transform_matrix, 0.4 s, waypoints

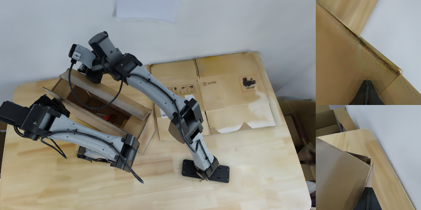R 254 305 286, 2 86 -51, 100 -1 1, 0. L 120 353 277, 65 26 -71, 41 67 62, 0. Camera -99 -40 970, 36 6 -93, 16 -99 0
right matrix: 0.000 1.000 0.017 0.254 0.514 -0.015 0.858 0.305 0.858 0.009 -0.514 0.286; gripper: 0.000
left matrix: -0.643 0.406 0.650 0.120 0.691 0.672 0.264 0.353 -0.329 0.619 -0.713 0.277; gripper: 0.000

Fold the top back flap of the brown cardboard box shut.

right matrix: -0.022 0.998 -0.057 0.222 0.490 0.060 0.870 0.307 0.871 -0.008 -0.490 0.286
left matrix: -0.637 0.407 0.654 0.122 0.696 0.669 0.262 0.354 -0.331 0.623 -0.709 0.277
